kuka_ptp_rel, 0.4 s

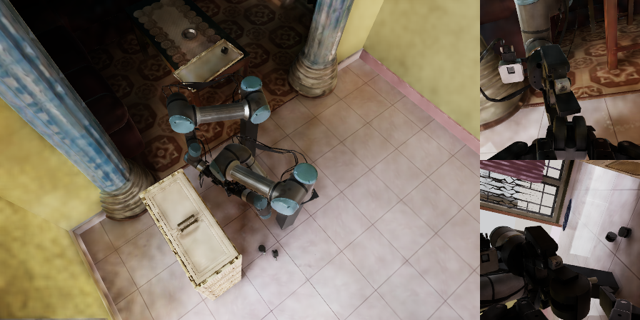R joints 81 -9 103 -106 -40 87, 301 -7 326, -50 86 -14, 25 -1 -97, 72. L joints 29 18 118 -286 -94 -162, 296 5 329, 36 -78 -51, -93 -28 -23, 37. Camera 540 727 2162, -19 -41 -89, -91 42 0

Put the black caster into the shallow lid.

R: PTP_REL {A1 0.00, A2 -0.05, A3 0.00, A4 0.05, A5 0.00, A6 0.00}
R: GRIP(71.9)
L: GRIP(0.5)
